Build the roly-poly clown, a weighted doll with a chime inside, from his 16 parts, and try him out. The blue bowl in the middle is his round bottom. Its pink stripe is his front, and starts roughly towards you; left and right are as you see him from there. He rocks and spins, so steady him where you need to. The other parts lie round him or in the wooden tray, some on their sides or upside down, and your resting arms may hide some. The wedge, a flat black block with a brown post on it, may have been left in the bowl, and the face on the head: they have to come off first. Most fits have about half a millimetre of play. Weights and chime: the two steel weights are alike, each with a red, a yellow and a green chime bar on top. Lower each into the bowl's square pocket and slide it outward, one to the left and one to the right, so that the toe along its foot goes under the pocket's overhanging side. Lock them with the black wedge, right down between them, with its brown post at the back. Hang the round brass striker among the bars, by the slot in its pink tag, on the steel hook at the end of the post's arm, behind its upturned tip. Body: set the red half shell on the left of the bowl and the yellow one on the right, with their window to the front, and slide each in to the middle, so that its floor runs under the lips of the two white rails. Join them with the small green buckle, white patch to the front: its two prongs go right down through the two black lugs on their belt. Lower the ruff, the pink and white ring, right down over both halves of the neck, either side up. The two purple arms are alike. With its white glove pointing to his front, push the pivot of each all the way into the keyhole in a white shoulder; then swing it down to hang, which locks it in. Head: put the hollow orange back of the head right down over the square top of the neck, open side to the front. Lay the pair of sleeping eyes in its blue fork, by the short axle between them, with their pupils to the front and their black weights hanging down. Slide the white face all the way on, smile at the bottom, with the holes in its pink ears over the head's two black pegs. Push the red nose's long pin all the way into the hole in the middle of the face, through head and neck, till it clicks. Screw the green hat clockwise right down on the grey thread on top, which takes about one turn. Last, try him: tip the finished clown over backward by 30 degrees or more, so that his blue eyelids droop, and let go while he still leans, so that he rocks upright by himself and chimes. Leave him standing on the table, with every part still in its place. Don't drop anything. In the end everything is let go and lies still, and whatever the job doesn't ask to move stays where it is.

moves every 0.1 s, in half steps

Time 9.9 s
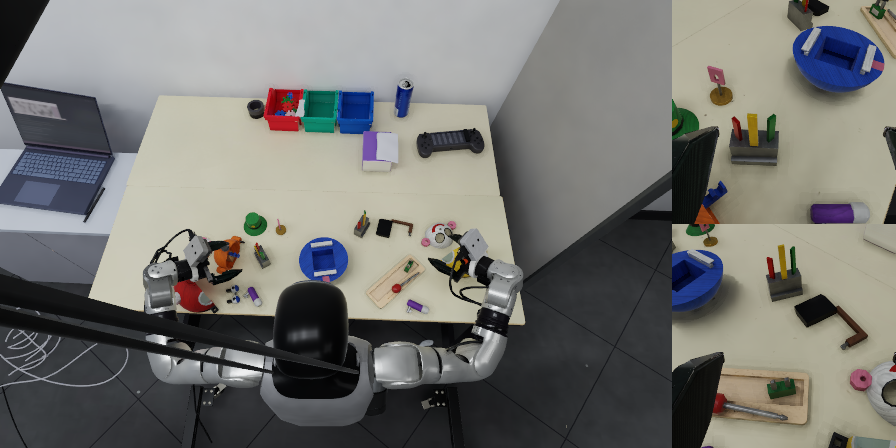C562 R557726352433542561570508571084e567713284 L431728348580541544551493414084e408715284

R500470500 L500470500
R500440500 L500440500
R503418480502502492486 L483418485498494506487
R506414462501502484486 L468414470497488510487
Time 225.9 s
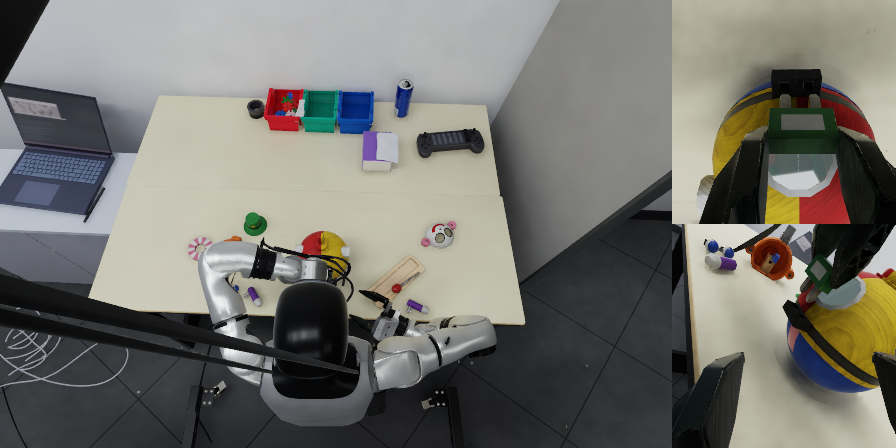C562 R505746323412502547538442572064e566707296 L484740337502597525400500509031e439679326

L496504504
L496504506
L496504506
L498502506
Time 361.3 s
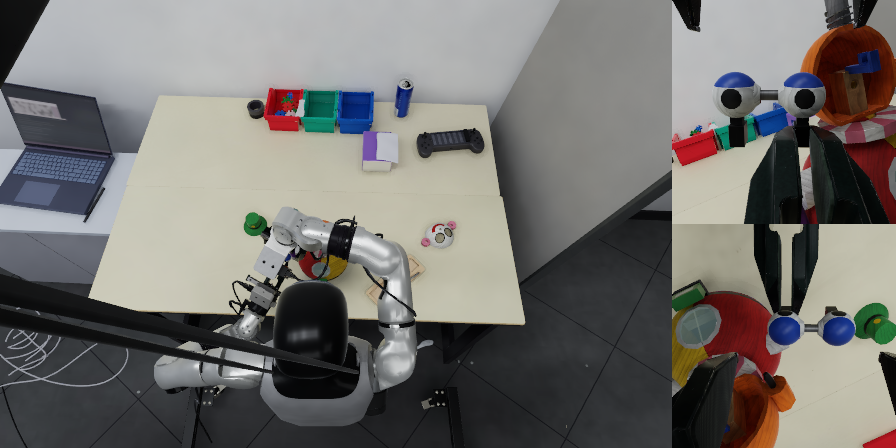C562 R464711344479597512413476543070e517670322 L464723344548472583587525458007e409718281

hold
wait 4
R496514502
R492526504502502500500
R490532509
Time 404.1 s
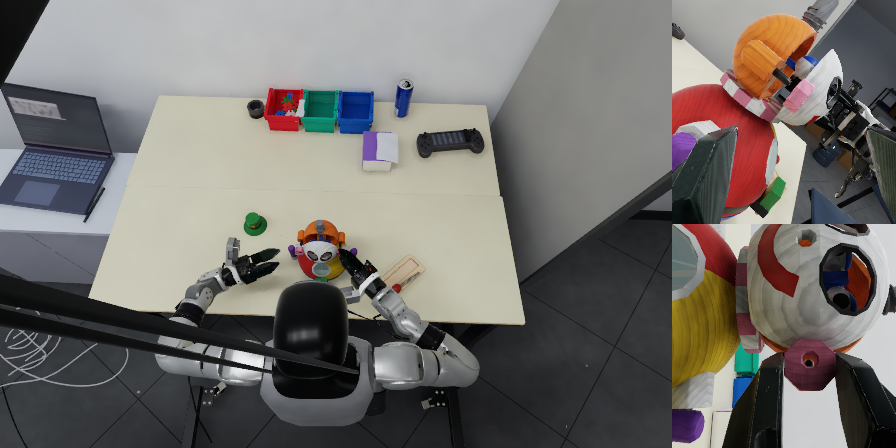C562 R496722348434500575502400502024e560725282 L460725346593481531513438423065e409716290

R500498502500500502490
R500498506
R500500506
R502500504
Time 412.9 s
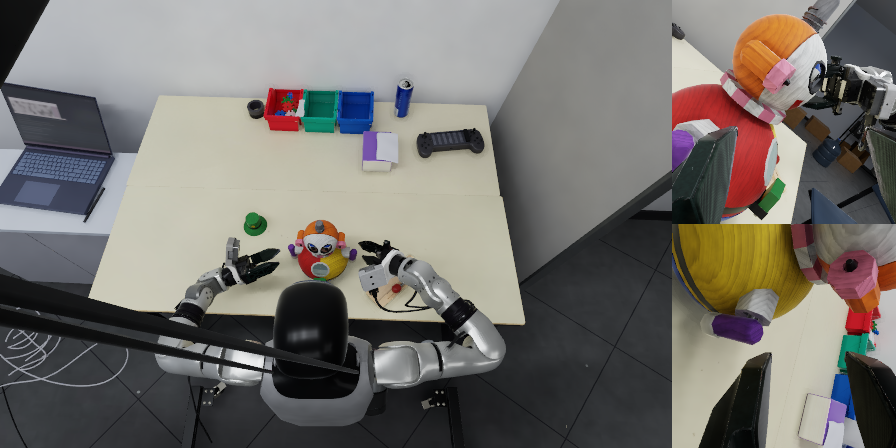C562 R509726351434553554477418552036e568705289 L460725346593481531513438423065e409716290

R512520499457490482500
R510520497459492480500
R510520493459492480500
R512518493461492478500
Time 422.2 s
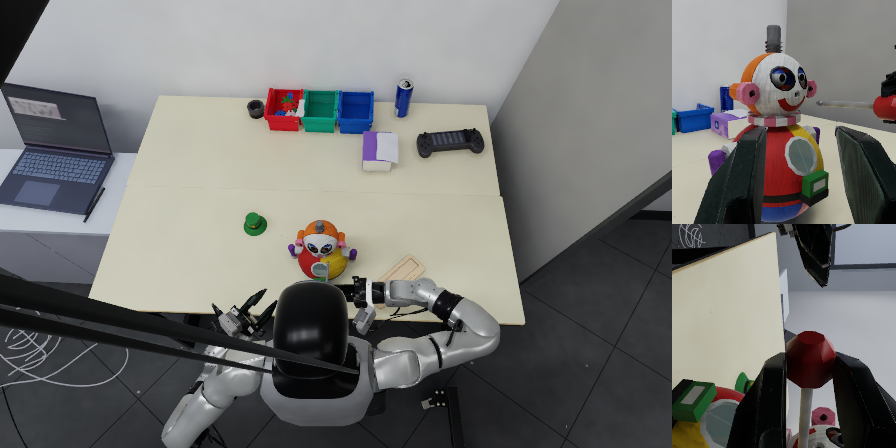C562 R486724322401515505485401506021e566704295 L457723322567469567571501429034e418719253

R478494495507500518490
R482496495507500514490
R484500497505502512490
R484502497505502514490
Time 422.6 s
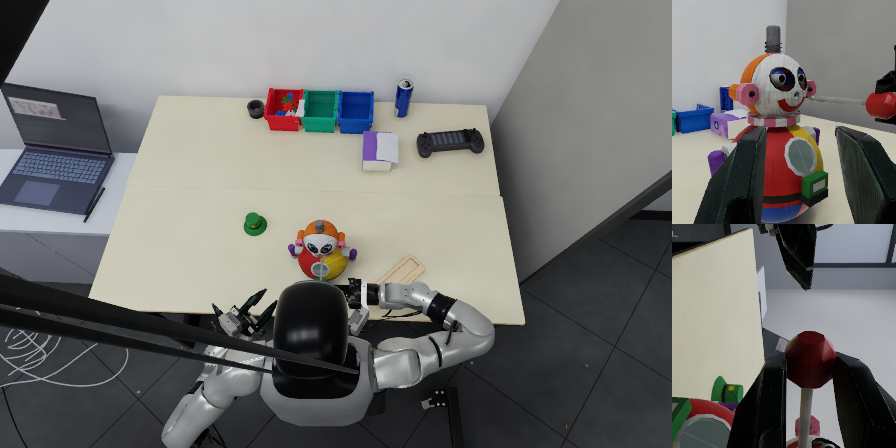C562 R483723322400506507494400502021e565708296 L457723322567468567571500429034e418719253

R482500495505502514490
R484502497505502514490
R488504497502502508490
R494506494
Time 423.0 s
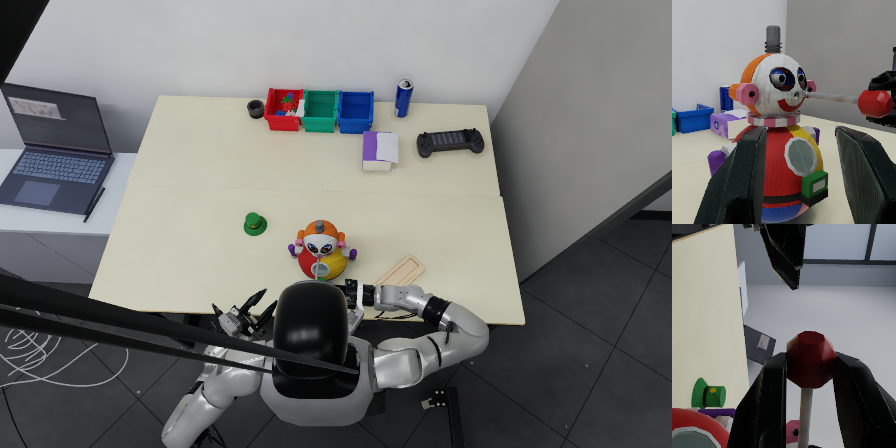C562 R480722323400499509500400498021e564712296 L457723322567468567571500429034e418719253

R498506492
R497504490
R497504490
R497504488
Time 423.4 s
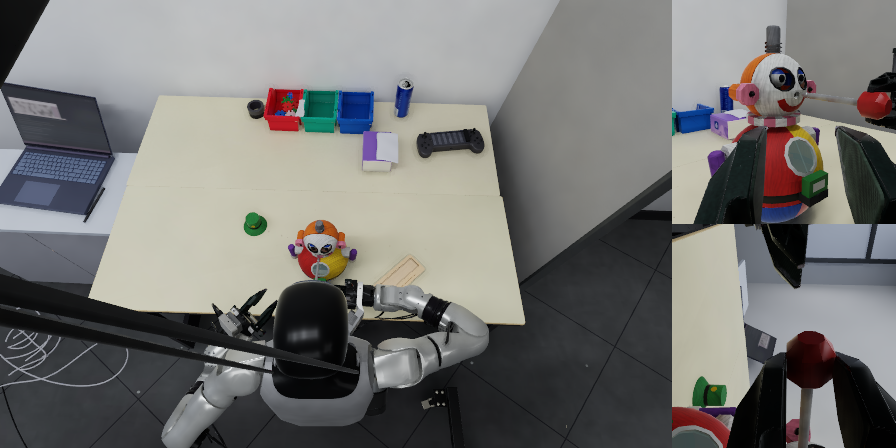C562 R480723323400500509500400498021e564712296 L457723322567468567571500429034e418719253

R497502490
R498500494
hold
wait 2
R504500504500498500490
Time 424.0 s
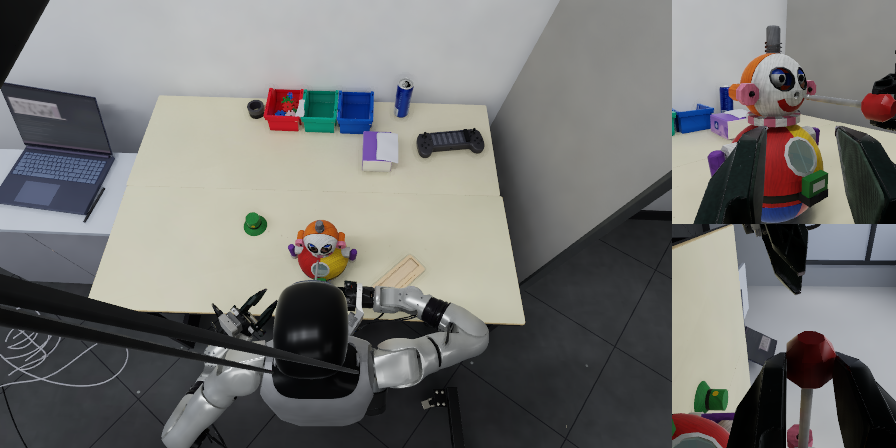C562 R480723322400499509501400499021e564712296 L457723322567468567571500429034e418719253

R507500510500496500490
R507500512
R507500514500496500490
R507498514
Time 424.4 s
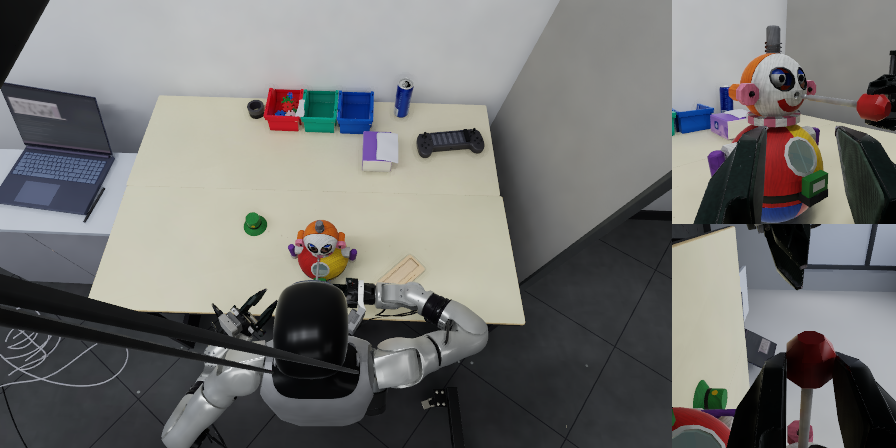C562 R481723324400500506500400498021e563712297 L457723322567468567571500429034e418719253

R507498514498496502490
R505496510
R502496506
R502496504
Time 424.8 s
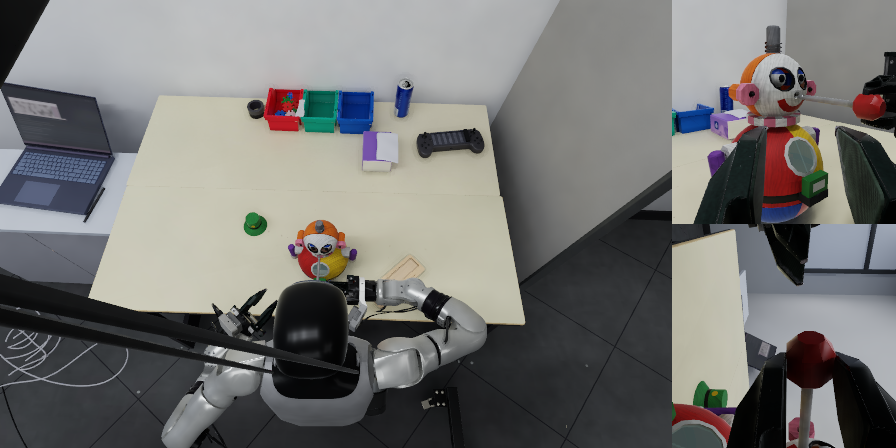C562 R481723325400499505501400499021e563711298 L457723322567468567571500429034e418719253

R502496504
R502496504
R500496504
R500496504
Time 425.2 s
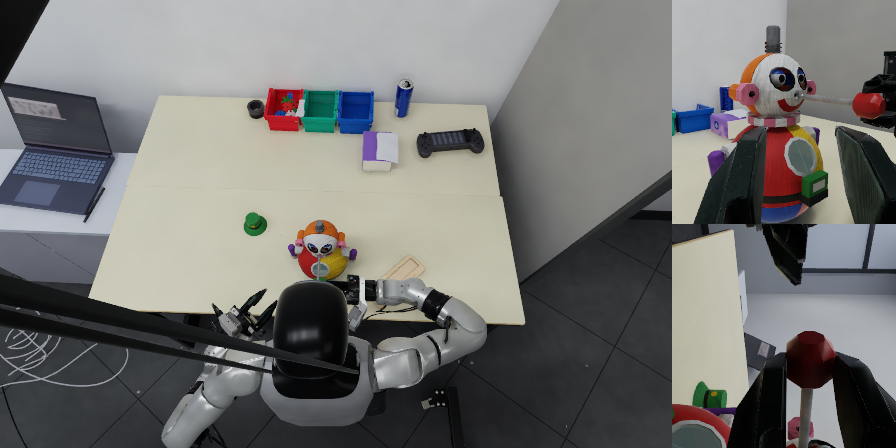C562 R481723325400499505501400499021e563711298 L457723322567468567571500429034e418719253

hold
hold
hold
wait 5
R500500504
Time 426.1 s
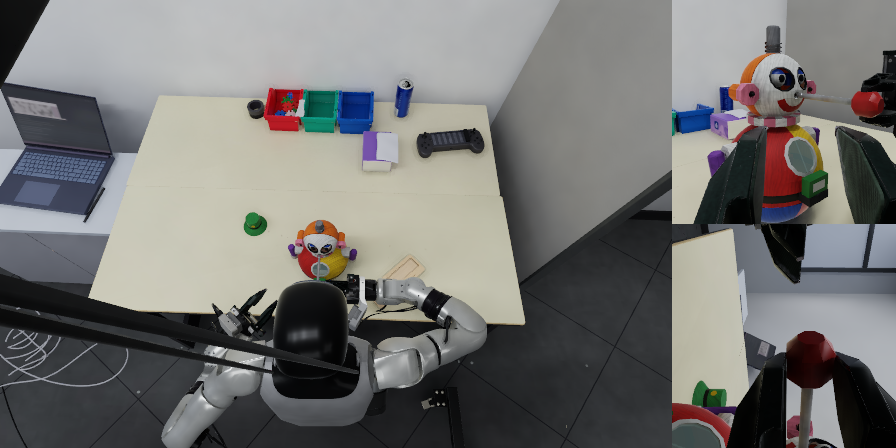C562 R482723325400499505501400499021e563711299 L457723322567468567571500429034e418719253

R501500510
R501500514
R501500516
R500500508
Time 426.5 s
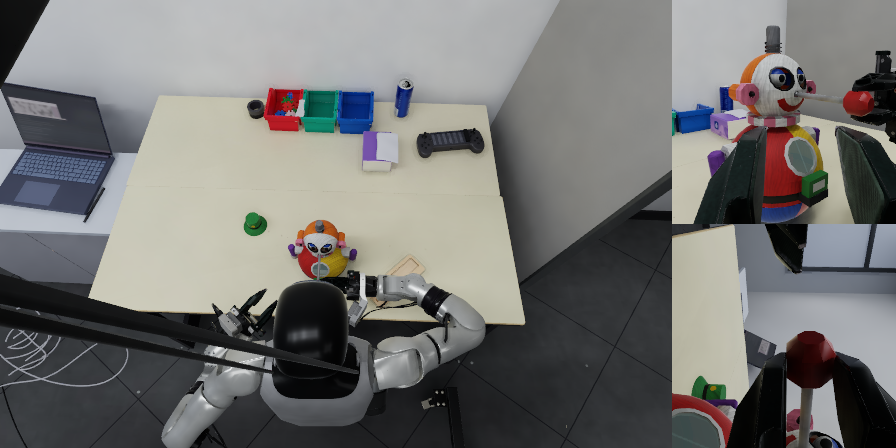C562 R482723328400499505501400498021e562711300 L457723322567468567571500429034e418719253

R501500510
R499500510
R499500510
R501500510
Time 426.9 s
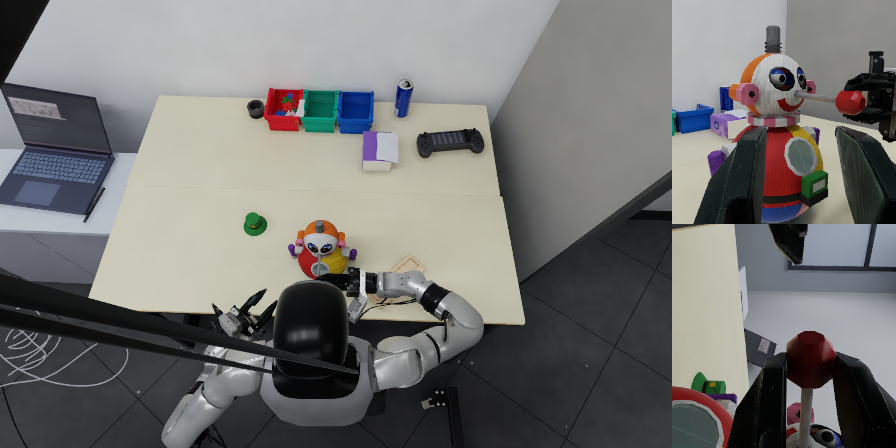C562 R482723330400499505501400498021e562711301 L457723322567468567571500429034e418719253

R501500512
R500500508
hold
hold
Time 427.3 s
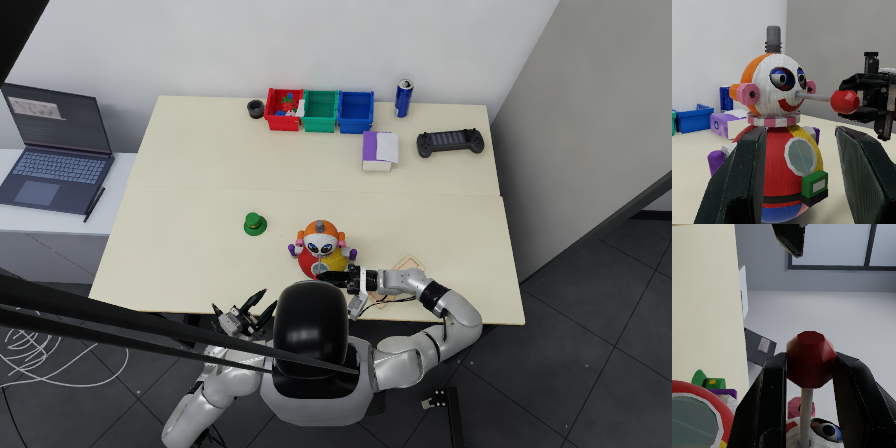C562 R482723331400499505501400499021e561711302 L457723322567468567571500429034e418719253

hold
hold
L515488523500506502500
L531476546498512502500
L528482539498512502500
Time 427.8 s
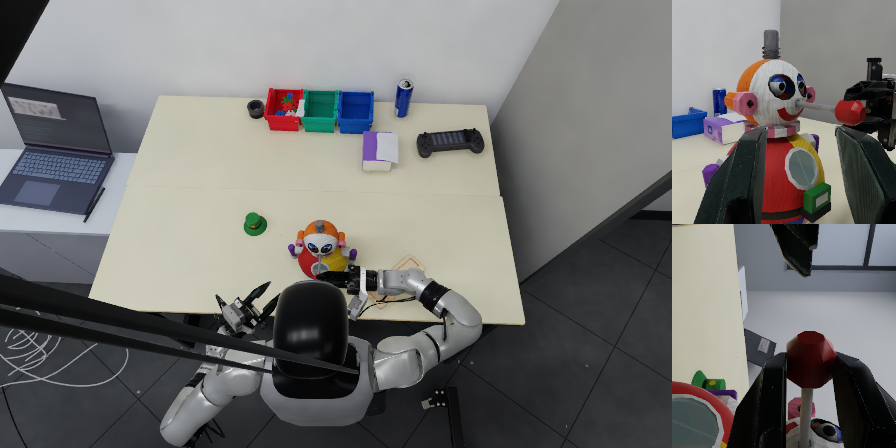C562 R482723331400499505501400499021e561711302 L460721326570469564567501426034e416720257

L528482541496512502500
L531478550496514502500
L535472552498516500500
L535474554494516500500
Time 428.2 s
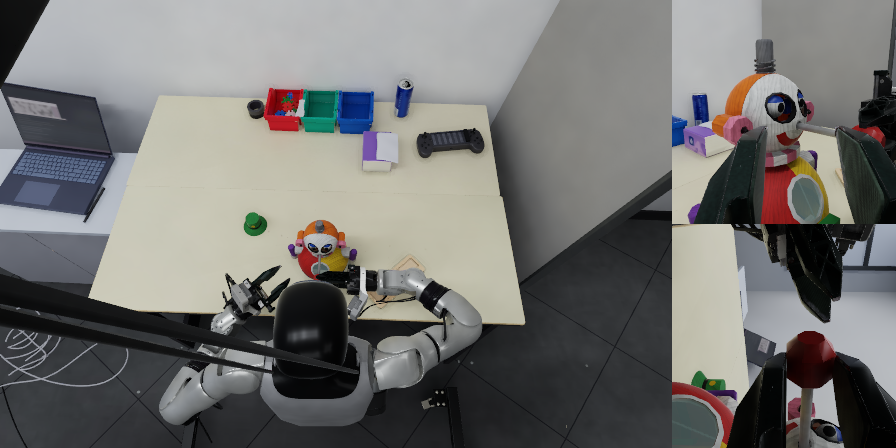C562 R482723331400499505501400499021e561711302 L465717334576470557561502420034e413722267

L537474558494516502500
L535474556494516502500
L533478554494514502500
L529482553494512502500
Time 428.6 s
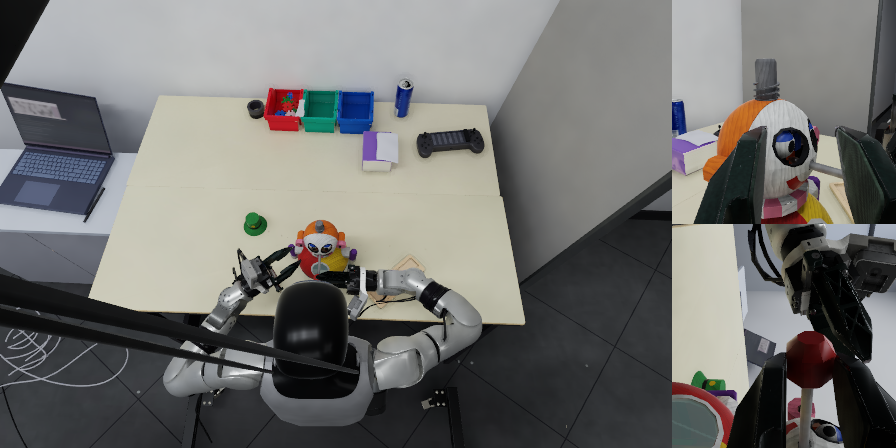C562 R482723331400499505501400499021e561711302 L472711344582471549552502414034e412723280

L527482549496512502500
L520486541496510500500
L516488535496508500500
L512488529498506500500
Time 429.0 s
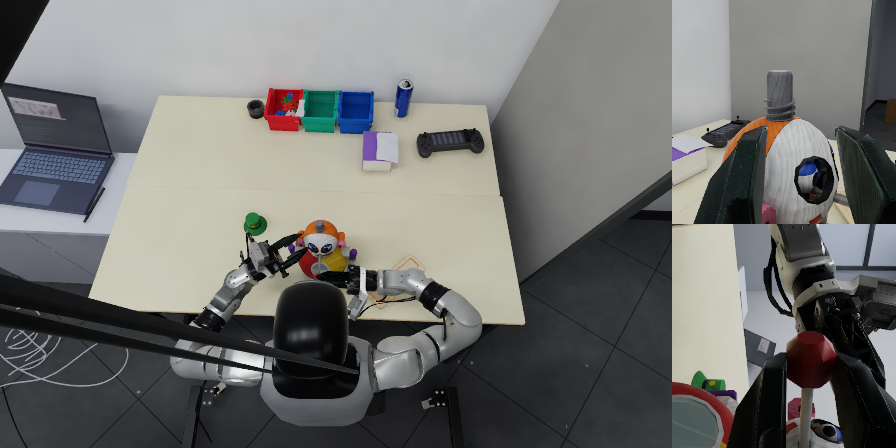C562 R482723331400499505501400499021e561711302 L477709350585473545546501411034e414724289

L509486524498504502500
L507486520500504500500
L507486520
L505484520502502500500
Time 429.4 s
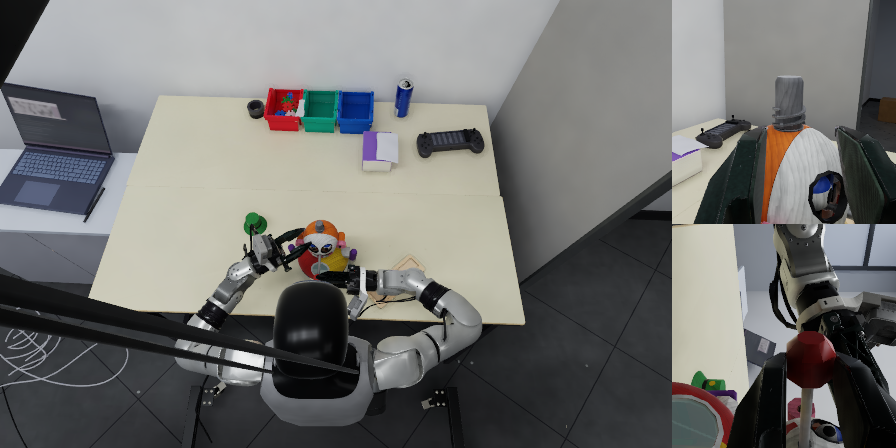C562 R482723331400499505501400499021e561711302 L479708353587474543544500410034e415724293

L505484518502504500500
L505484518
L503486514
L501486510
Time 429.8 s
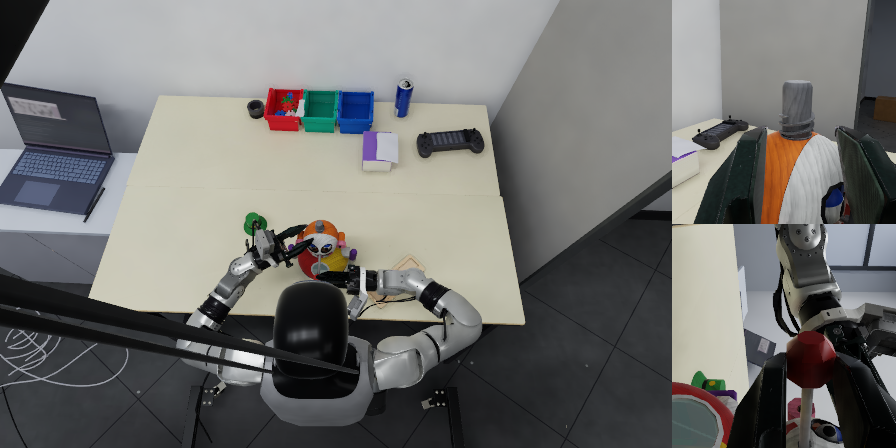C562 R482723331400499505501400499021e561711302 L480708355588475541543500410034e416724296

L498486506
L498486506
L498486506
L496486506
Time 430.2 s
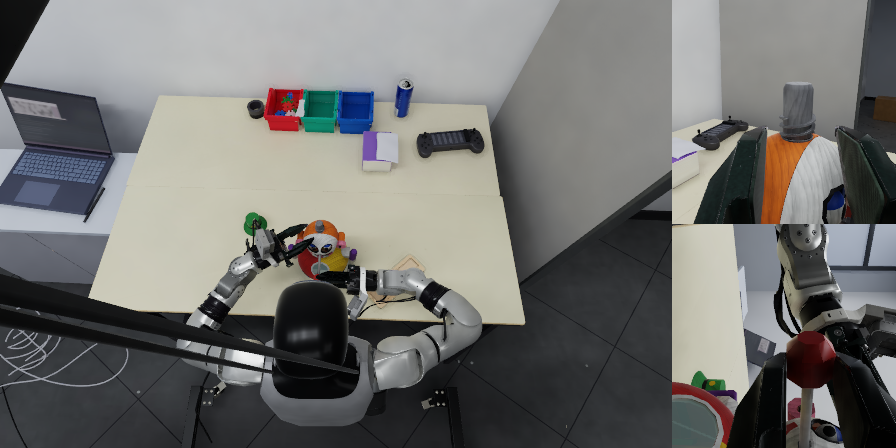C562 R482723331400499505501400499021e561711302 L480708355588475541542500409034e416724296

L496488504
L498492502
L498494502
L498496502
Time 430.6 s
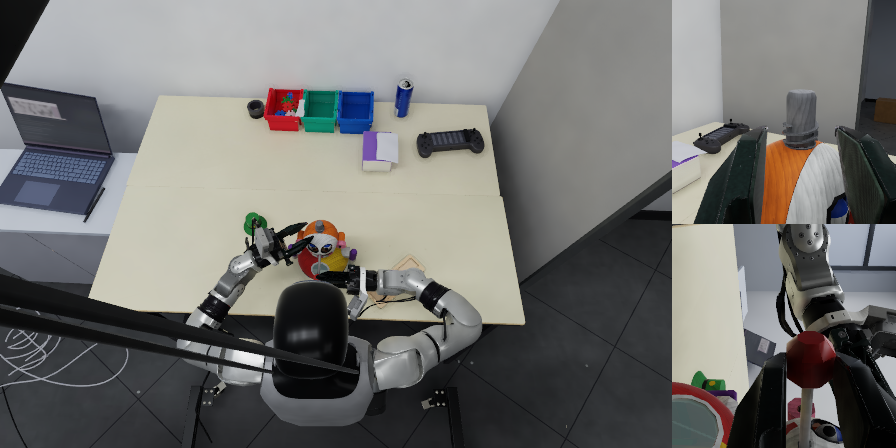C562 R482723331400499505501400499021e561711302 L480707356587474541543500410034e416724297

hold
hold
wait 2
L514496505
L527494509500498500500
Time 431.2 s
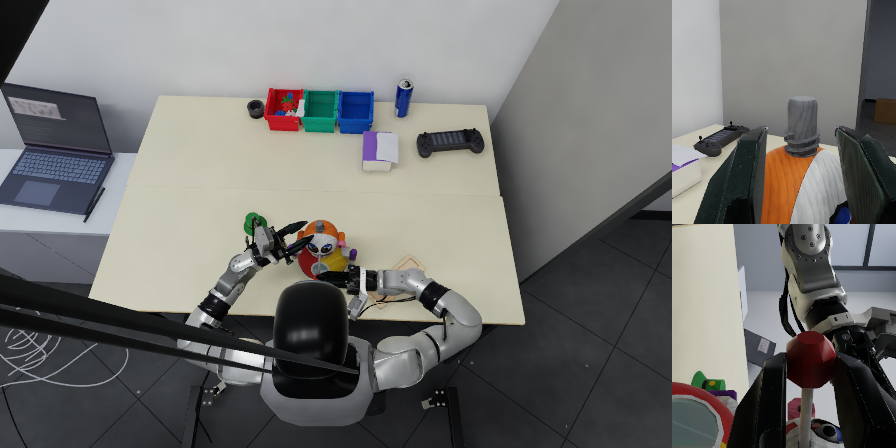C562 R482723331400499505501400499021e561711302 L480705356587473541543501410034e417724297

L533498510
L528504506500498500500
L518504501
L514504503
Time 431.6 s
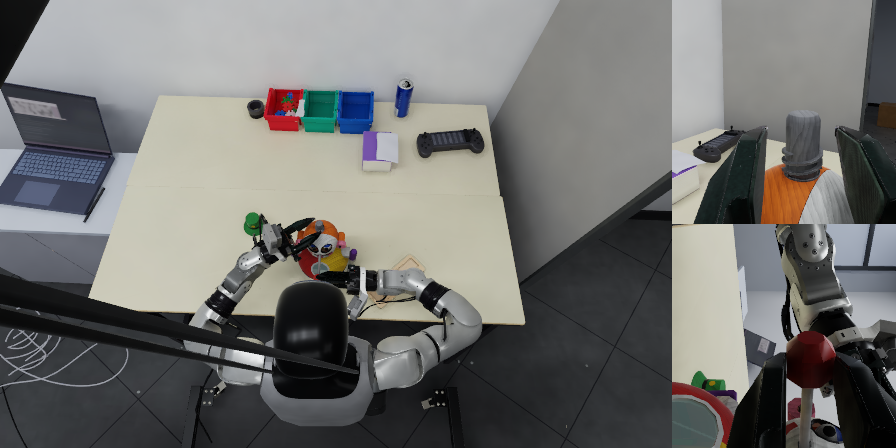C562 R482723331400499505501400499021e561711302 L484705358586472542544500410034e419725300

L516502503
L518500505
L518502505
L518502505
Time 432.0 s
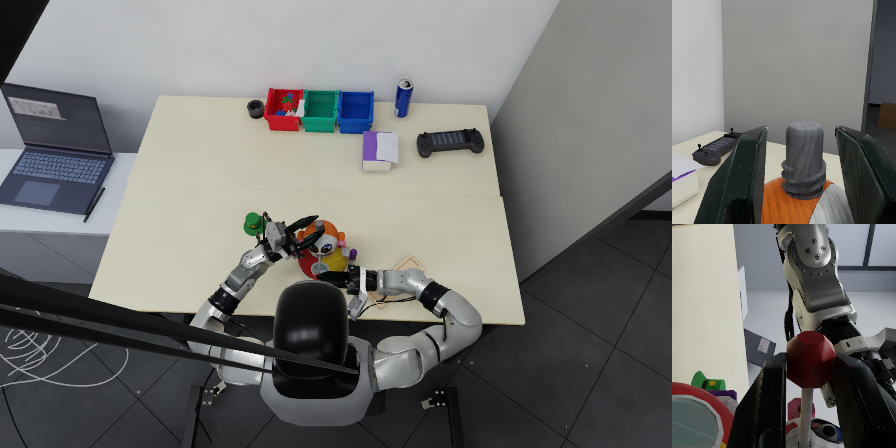C562 R482723331400499505501400499021e561711302 L487704359586472542544501410034e420725302

L514504503
L510504501
L506504500
L506504500
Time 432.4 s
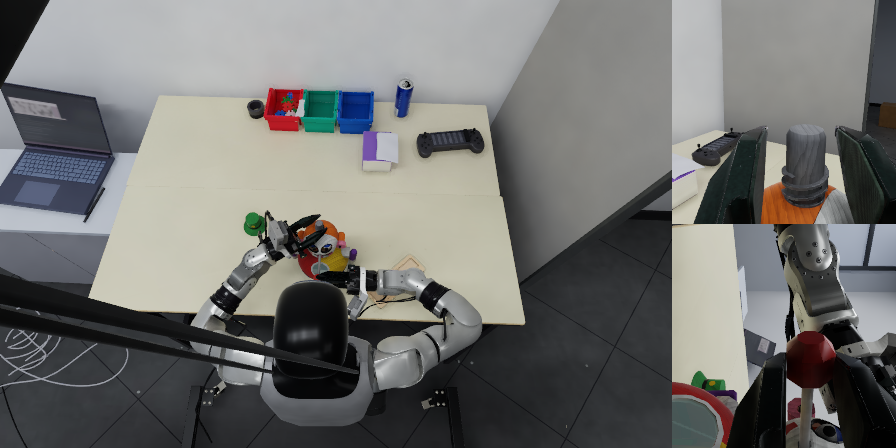C562 R482723331400499505501400499021e561711302 L488704359586472542544500410034e421725303

L506504498
L504504498
hold
hold
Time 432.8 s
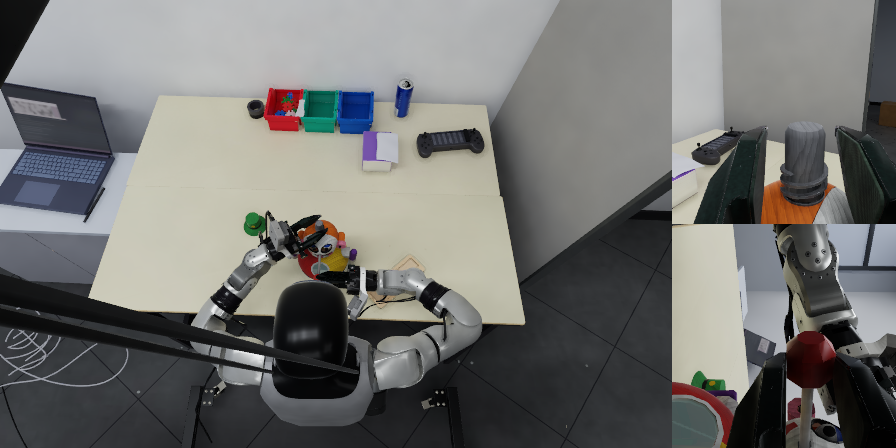C562 R482723331400499505501400499021e561711302 L488704359587473542544501410034e421725303

hold
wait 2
L502498500500500500466
L500500500500500500466
L500500500500500500480
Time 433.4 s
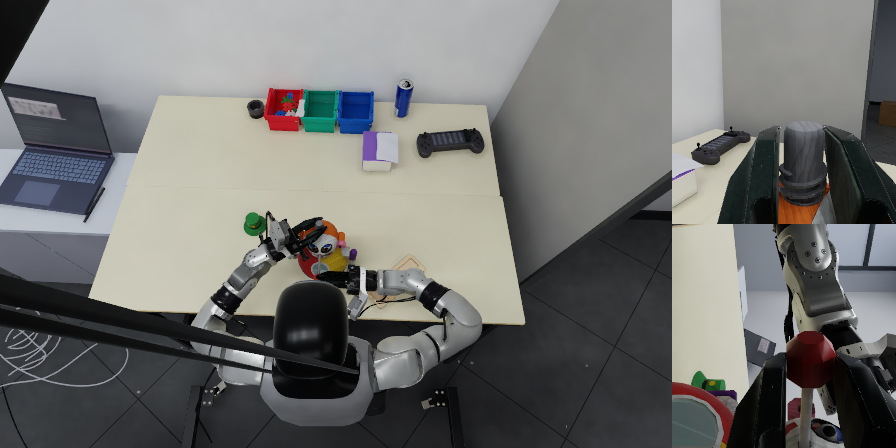C562 R482723331400499505501400499022e561711302 L488704359587473542544501410022e421725303

L500500500500500500480
L500500500500500500480
hold
L500502500
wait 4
R498500500500502498490
R498500502
R496500502500504500490
R498500504
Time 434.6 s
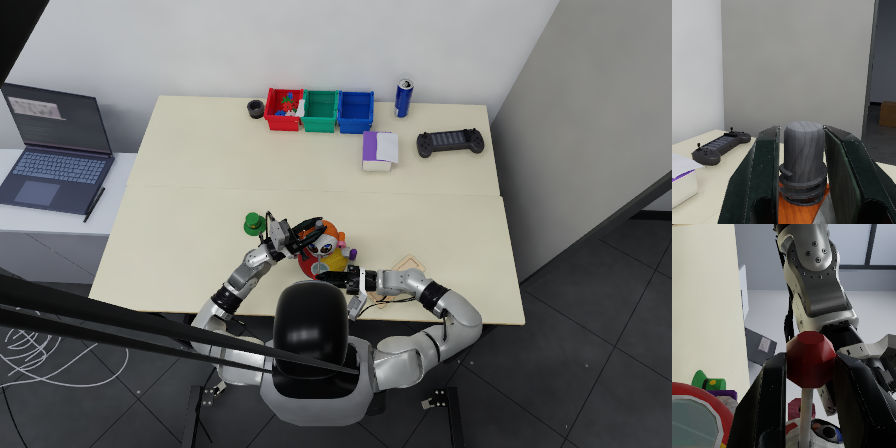C562 R482723331400499506501400499022e561711302 L488704359586472542544501410021e421725303

R496500504500506500490
R496500504
R496500504500506500490
R496500504
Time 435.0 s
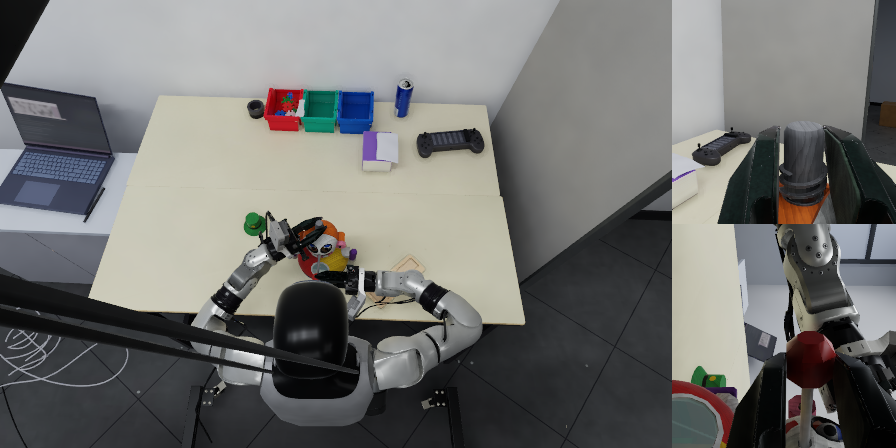C562 R481723331400499508501400499022e561712302 L488704359586472542544501410021e421725303

R499498510 L502502500
R501500514500504500490
R501500518
R501498518
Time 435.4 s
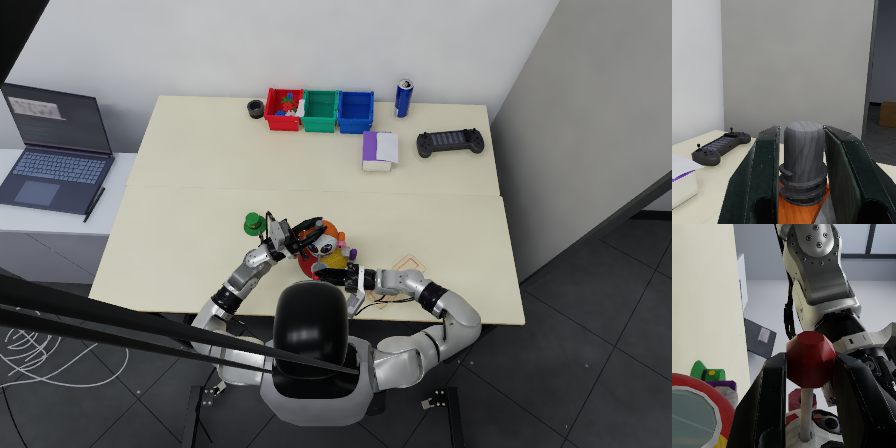C562 R481723334400499510501400499022e561712302 L488704359586472542544501410021e421725303

R501498520
R501500516
R501500516 L502502500
R503500516
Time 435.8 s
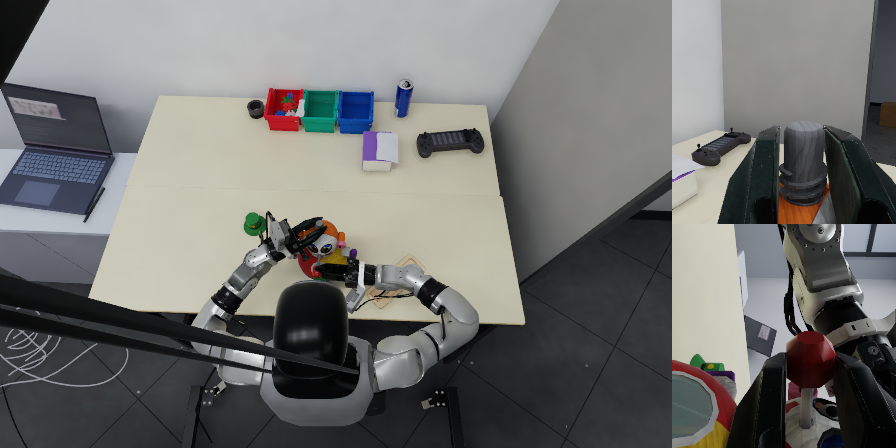C562 R482723336400499510501400499022e560712304 L488704359586472542544501410021e421725303

R503500516 L502502498
R501500518
R501500516
R501500512 L502502498
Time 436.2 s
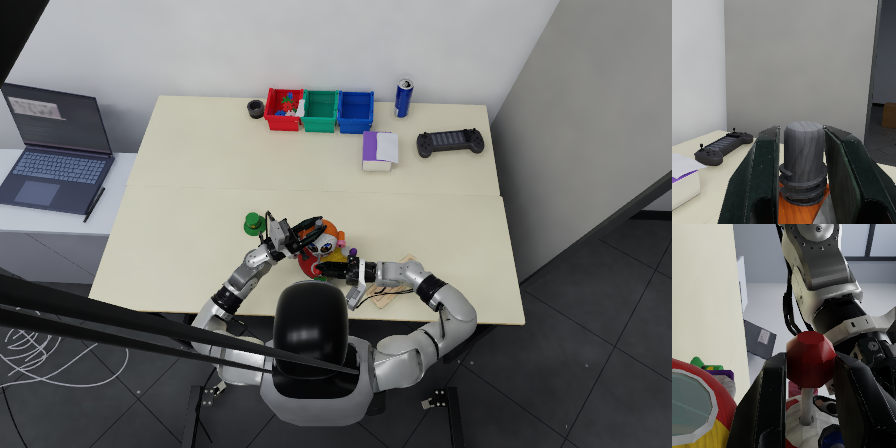C562 R482723337400499508501400500022e559712305 L488704359586472543545501411021e421725303

R501500512502506500490 L502502496
R501500512502506498490 L502502496
R501500512502506498490 L502502496
R501500512502506500490 L502502498
R501500512502506500490
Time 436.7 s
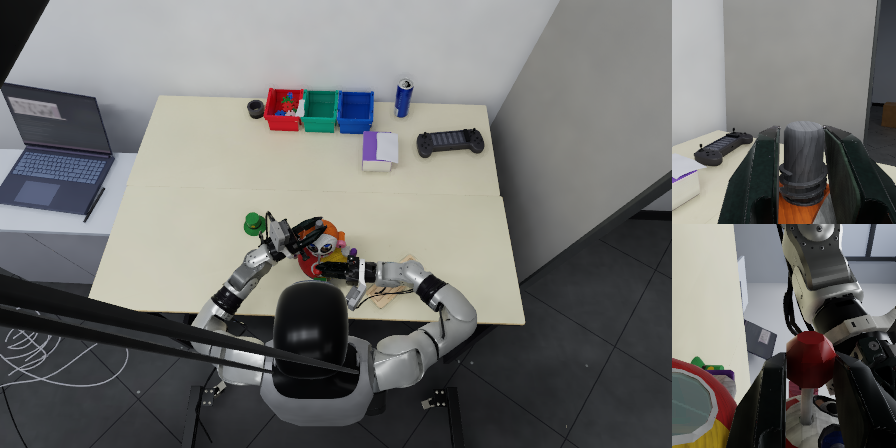C562 R482723337400499508501400499022e559712305 L488704359586472543545501411021e421725303

R501500512502506500490
R501500512502506500490
R501500512502506500490
R501500512502506500490
R501500512502506500490
R501500512
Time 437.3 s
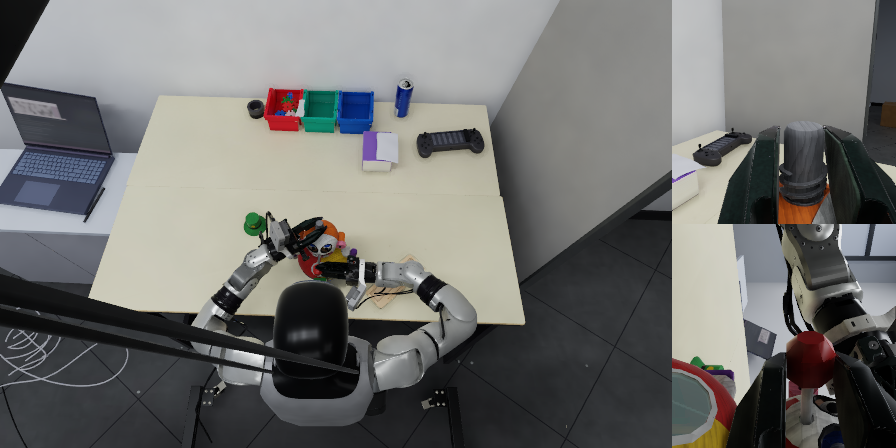C562 R482723337400499508501400500022e559712305 L488704359586472542544501410021e421725303

R501500518 L500502498
R503500526 L502502498498502500490
R504498530500504498490 L502502498
R506498530 L502504498
R505498524 L500504498
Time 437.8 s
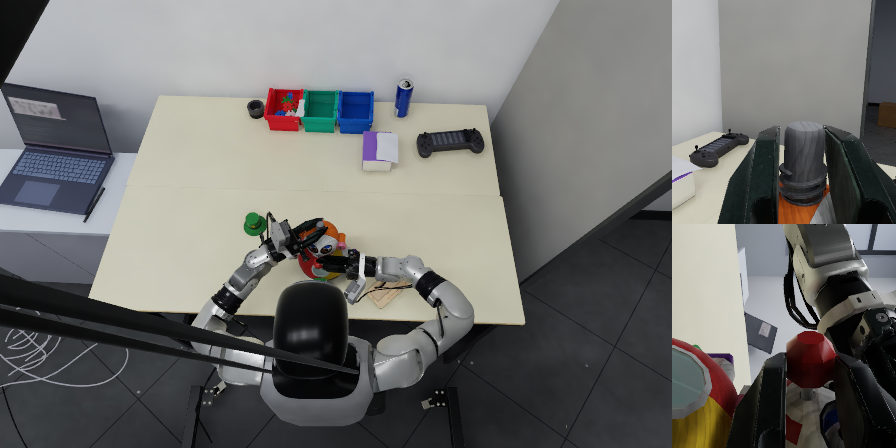C562 R482723342400500510500400499022e558712307 L489704358587472541543501410021e421725303

R505496522 L500504498
R505498520 L500506498
R507498522 L502506496498502502490
R507498522502506500490 L502506496
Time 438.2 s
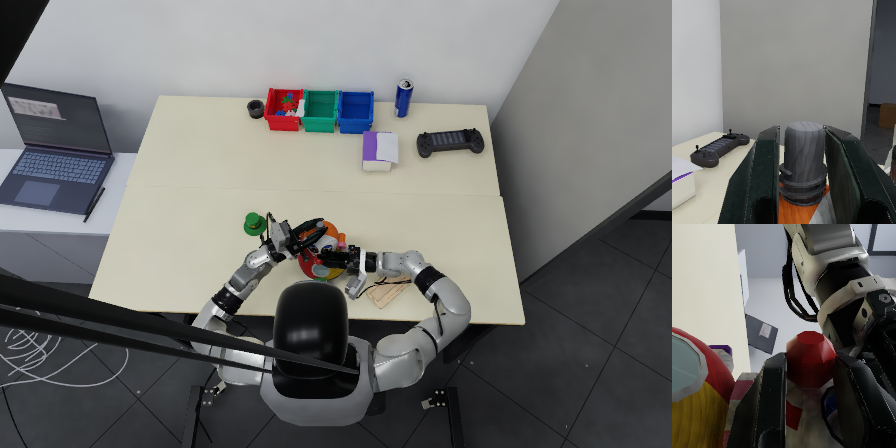C562 R482722344400500509500400500022e556711309 L489704358586472542544501410021e421726302

R507498522502506498490 L502508496
R507498526504508498490 L504508494498504502490
R508496530504510500490 L504508492
R510496534504512500490 L505508490498506502490
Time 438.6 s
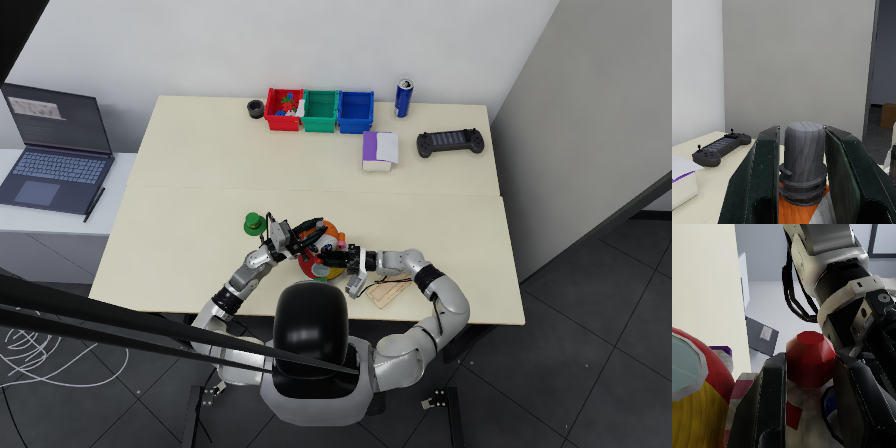C562 R482722344400500507500400501021e556711310 L488704359586472543545501411021e421726302

R510496538506512498490 L505510490498508504490
R510496538506514498490 L505510490498508504490
R510496536506514498490 L507510490498506504490
R512496535506516500490 L507510488498506502490
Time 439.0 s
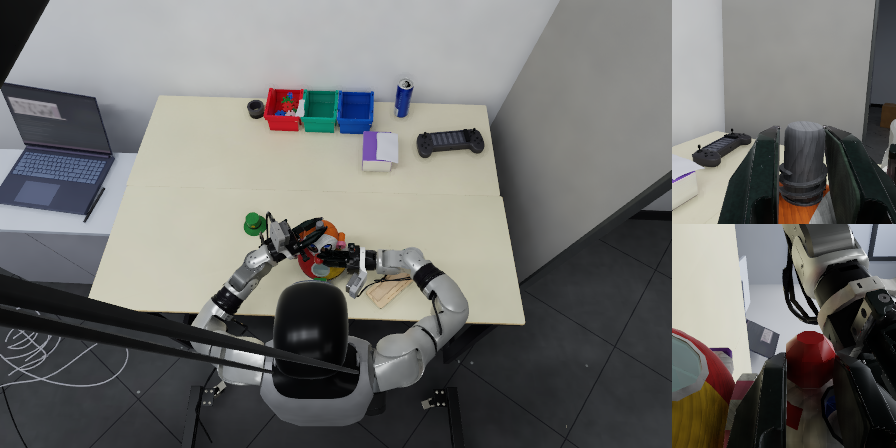C562 R482722344400500506500400501021e555711310 L488704359586472542544501410021e421725303

R512496535506516500490 L507510490498506502490
R510496536506516500490 L507510488498506502490
R512496535506516500490 L505510490498506502490
R512496535506516500490 L507510490498506502490
R512496535506516500490 L507510490498506504490
R512496535506516498490 L507510490498506504490
R512496535506516498490 L507510490498506502490
R512496535506516500490 L507510490498506502490
R512496535506516500490 L507510490498506504490
R512496535506516500490 L507510490498506504490
R510496536506516498490 L507510490498506502490
R510496536506516498490 L507510488498506502490
R510496530504512500490 L506508492
R507498524504510500490 L504504494500504502490
R505498520502508500490 L504506494
R505498514502506500490 L504506494
R502498508502504500490 L502504496500502502490
R500500504502502500490 L500502500500500500490
R500500504502502500515 L500502500500500500514
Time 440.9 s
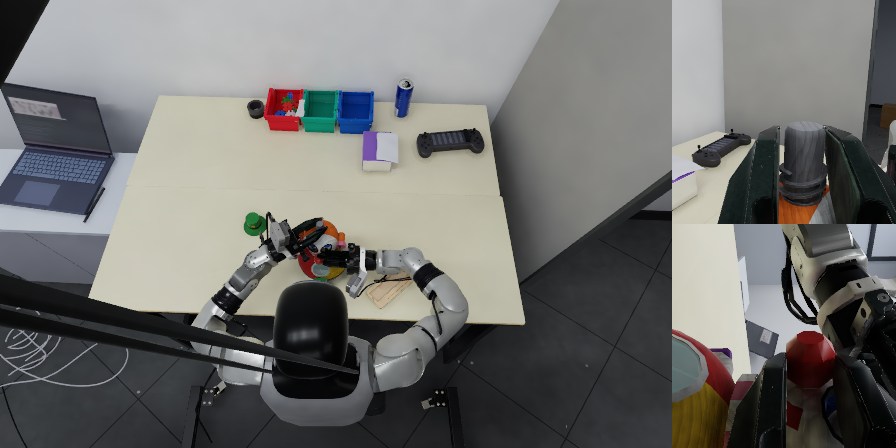C562 R482722344400499506501400501022e555711310 L488704359586472542544501410022e421726302

R502500506502502500515 L502502500500500500514
R502500506502502498511 L500502500500500500511
L496494504
L494494504
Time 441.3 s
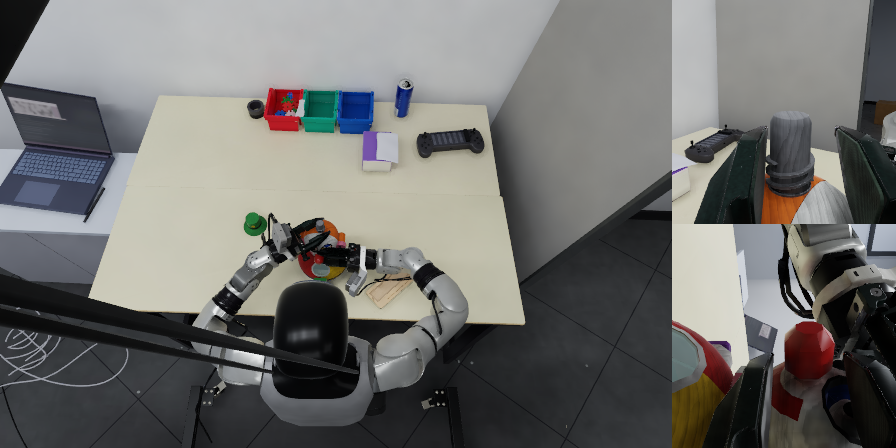C562 R483722345400499508501400501035e555711310 L489706358587473541542500409034e421726302

L494494504
L494494504
L494494504
L496496504
R516500497 L482500497
R530500496 L469504490
R536500496 L467504486
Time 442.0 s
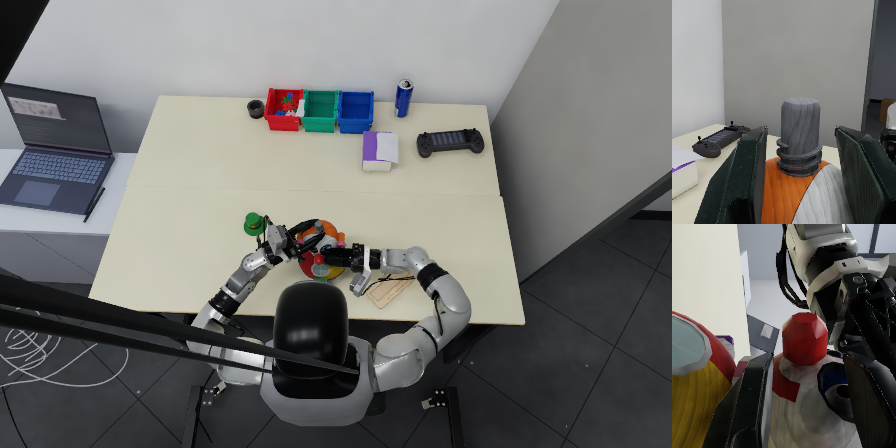C562 R486722345400501508499400500035e556710310 L486707357587474543544500410034e420726300

R522502499 L481498489
R518500499 L485492491
R518500499 L485492491
R520500499 L483492491
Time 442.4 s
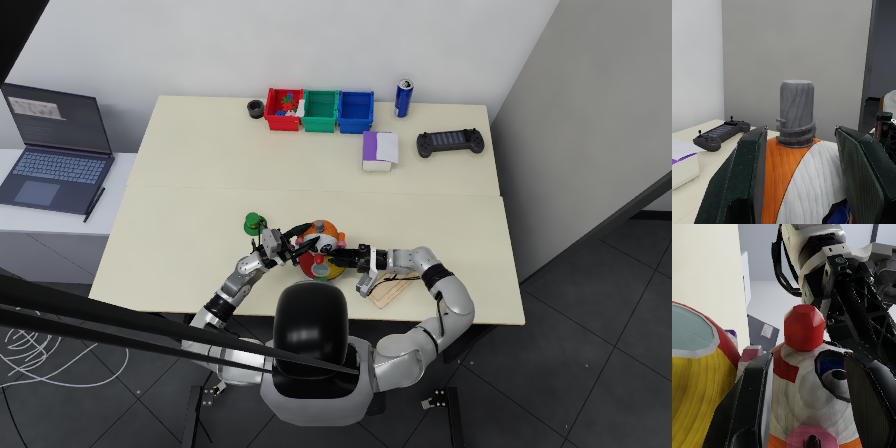C562 R489722345400500507500400500035e558709308 L483709356587475543544500410034e418725297

R520502501 L483492491
R520502501 L483492491
R520502501 L483492491
R516500501 L488490493
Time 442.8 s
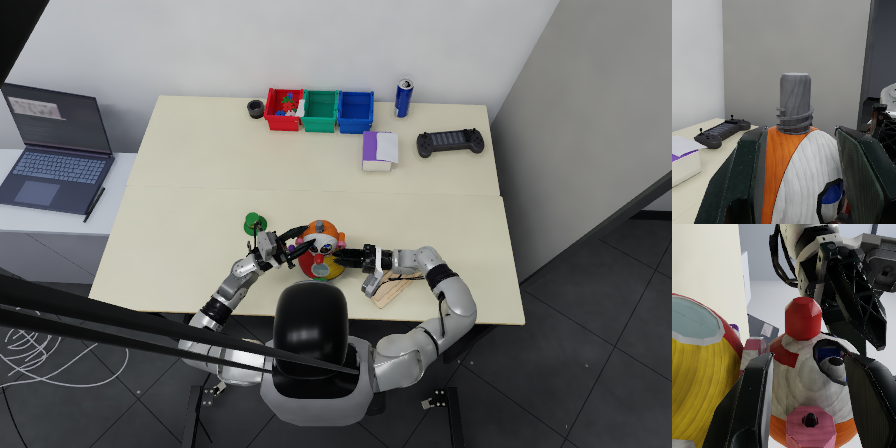C562 R492722344400500507500400500035e558708308 L480709355587474542544500410034e417725295

R510500501 L492490494
R506500500 L496490496
R504502502 L498490498
L498490498
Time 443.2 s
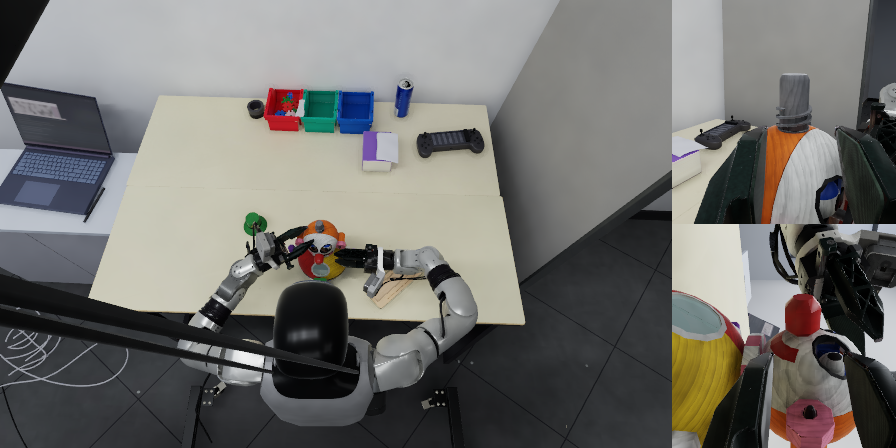C562 R493722344400500507500400500035e559708307 L480709354587474542544500410034e416725295

L498490498
L500492498
hold
hold
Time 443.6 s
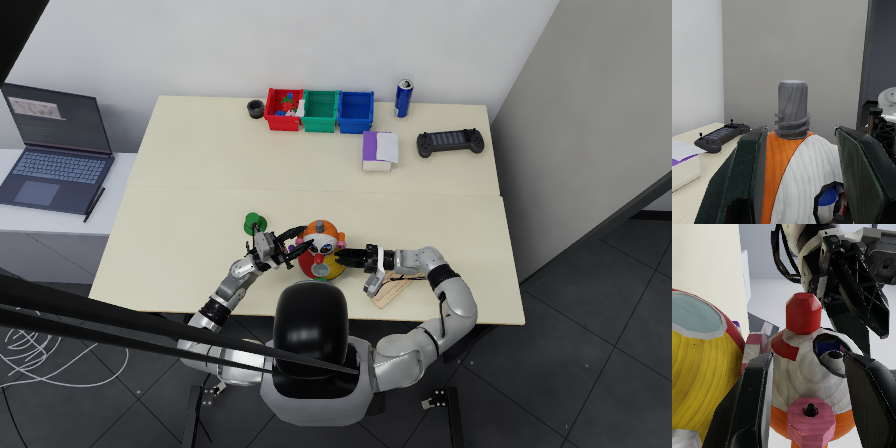C562 R493723345400500508500400500035e559708307 L480708354587473542544500410034e416724294

hold
hold
L478496507496488502522
L457494514490476507522
L441502523484466509511
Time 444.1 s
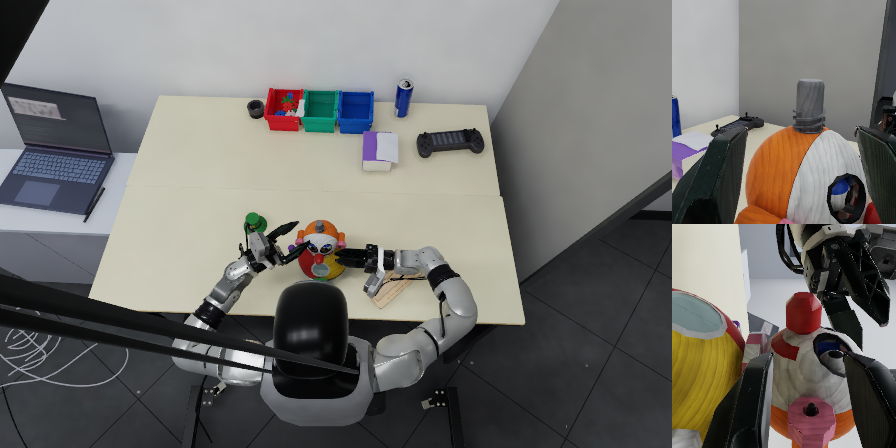C562 R493723345400500508500400500035e559708307 L475708355583477550551499414055e413722292

L437508527484464507500
L439520529484462507500
L444530531484460507500
L448542533484460509500
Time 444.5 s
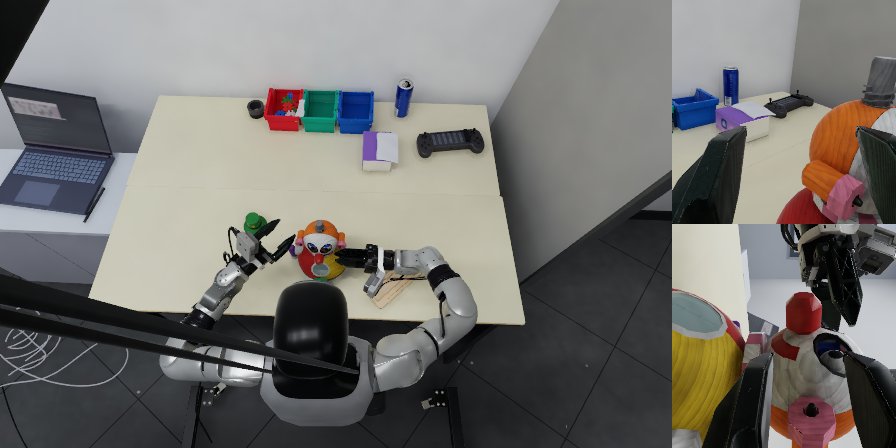C562 R493723345400500508500400500035e559708307 L464712360570486570570493429055e410719287

L450550535482460509500
L452558535483458511500
L454564535483458513500
L456574534481460513500
